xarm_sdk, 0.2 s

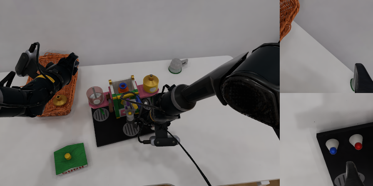R 345 -95 73, 35 -1 -94, 1 100 0, 30. L 470 155 254, 88 -24 -42, 17 -66 73, 17. Camera 8 -5 695, 60 -7 -80, -11 -99 0
right.set_servo_cartesian([344.7, -95.1, 72.9, -179.9, 20.2, 179.5])
right.set_gripper_position(252)
left.set_servo_cartesian([470.0, 154.5, 254.0, 119.6, -32.3, 58.0])
left.set_gripper_position(145)

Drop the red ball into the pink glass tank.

right.set_servo_cartesian([343.4, -93.5, 72.2, -180.0, 20.3, 179.4])
left.set_servo_cartesian([469.9, 154.4, 254.0, 119.6, -32.3, 58.0])
left.set_gripper_position(146)
